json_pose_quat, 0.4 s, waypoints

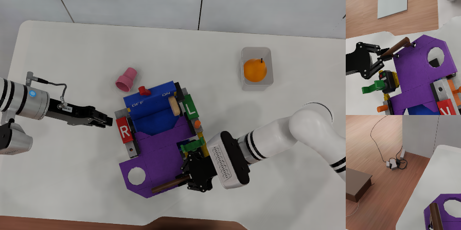R 245 -3 155, -24 67 -71, 93 37 2, 12. L 358 175 225, -2 -71 -70, 2 70 -71, 21. Camera 160 18 920, 30 1 -95, 2 -100 0
{"right": {"position": [0.245, -0.003, 0.155], "rotation": [0.311, -0.516, -0.766, -0.225], "gripper": 0.012}, "left": {"position": [0.358, 0.175, 0.225], "rotation": [0.005, -0.013, -0.923, 0.385], "gripper": 0.021}}

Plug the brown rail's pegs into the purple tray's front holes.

{"right": {"position": [0.244, -0.003, 0.144], "gripper": 0.000}, "left": {"rotation": [0.005, -0.012, -0.923, 0.384], "gripper": 0.022}}
